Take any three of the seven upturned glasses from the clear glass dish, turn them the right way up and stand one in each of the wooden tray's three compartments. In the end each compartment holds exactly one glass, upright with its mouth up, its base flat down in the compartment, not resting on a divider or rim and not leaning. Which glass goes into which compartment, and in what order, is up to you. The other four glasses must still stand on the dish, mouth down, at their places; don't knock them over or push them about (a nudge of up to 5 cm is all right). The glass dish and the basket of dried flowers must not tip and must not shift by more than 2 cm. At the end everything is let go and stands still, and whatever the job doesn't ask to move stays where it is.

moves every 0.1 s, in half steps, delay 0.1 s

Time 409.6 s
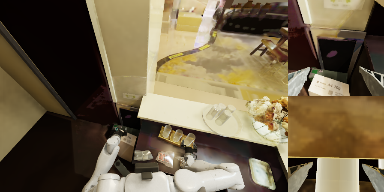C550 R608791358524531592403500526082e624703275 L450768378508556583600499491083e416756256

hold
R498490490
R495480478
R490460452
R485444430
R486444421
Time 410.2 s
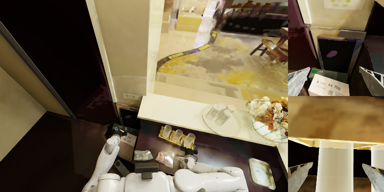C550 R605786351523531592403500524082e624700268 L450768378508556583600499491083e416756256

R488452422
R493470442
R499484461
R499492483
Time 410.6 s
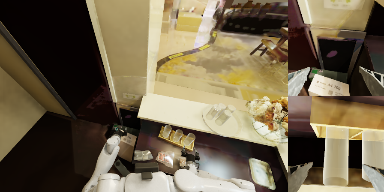C550 R602778338524531592403500525082e624694255 L450768378508556583600499491083e416756256

R501496493
hold
hold
hold
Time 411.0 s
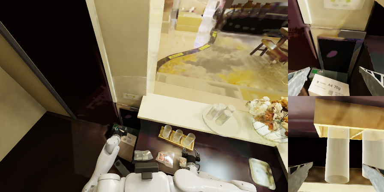C550 R603777337525531592403500526082e624693253 L450768378508556583600499491083e416756256

hold
hold
hold
hold
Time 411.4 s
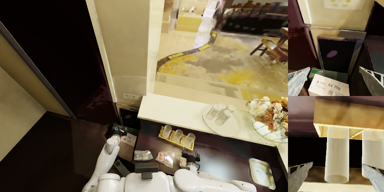C550 R602777337525531592403500526082e624693253 L450768378508556583600499491083e416756256

hold
hold
hold
hold
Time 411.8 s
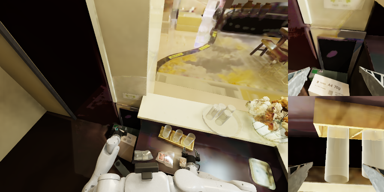C550 R602777337525531592403500526082e624693253 L450768378508556583600499491083e416756256

hold
hold
hold
hold
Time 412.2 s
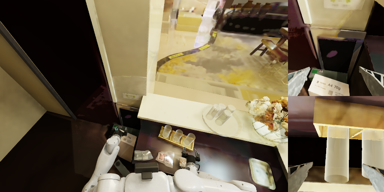C550 R602777337525531592403500526082e624693253 L450768378508556583600499491083e416756256

done
